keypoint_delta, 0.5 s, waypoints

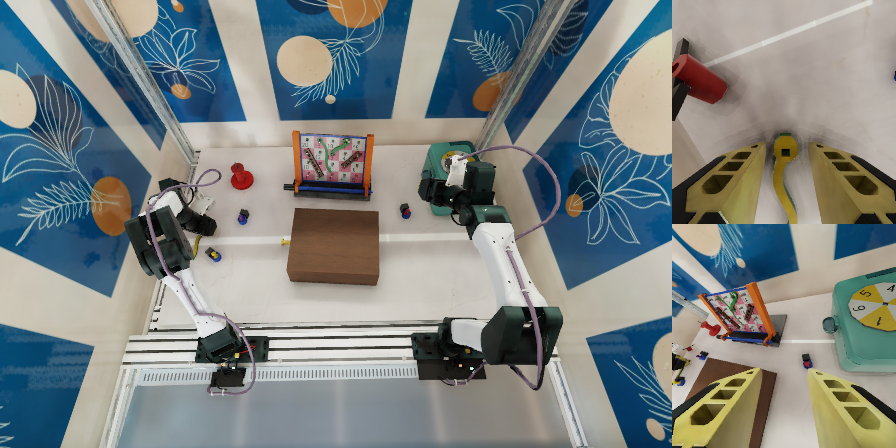R 255 717 531, -33 55 76, 93 34 15, 43. L -458 959 532, 7 98 20, 96 -1 -28, 41. Camera 973, -1 87 50, 100 1 0

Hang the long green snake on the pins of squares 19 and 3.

R500500499496498500504501501 L501501500460500512539499489
